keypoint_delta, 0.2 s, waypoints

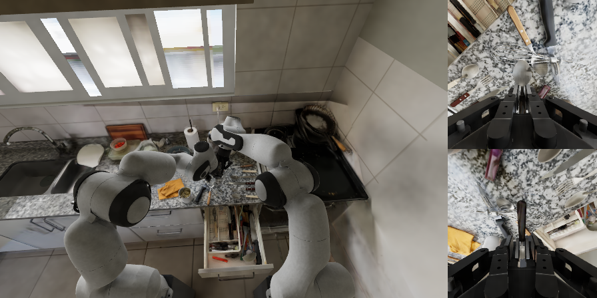R -52 904 642, -27 88 -40, 82 0 -57, 27. L -74 924 610, 12 98 17, -82 0 57, 9. Camera 1268, -2 75 67, 100 3 0

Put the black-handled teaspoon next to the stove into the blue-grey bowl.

R504504501504502501496502505 L500491498507500497492500507
